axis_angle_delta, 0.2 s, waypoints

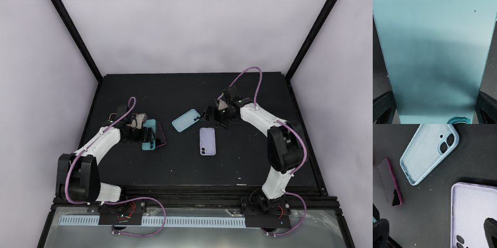R 361 -78 106, 17 61 -77, -3 -78 -62, 93. L 290 213 82, 30 -40 -87, -15 -92 37, 71. Camera -156 -1 940, 52 3 -86, 1 -100 -3

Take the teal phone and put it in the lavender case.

right position: 1.7 0.9 3.6; rotation: 0.78 -0.57 0.25 18.0; gripper: 9.3
left position: 3.1 -4.2 4.1; rotation: -0.78 -0.61 -0.16 18.4; gripper: 3.0
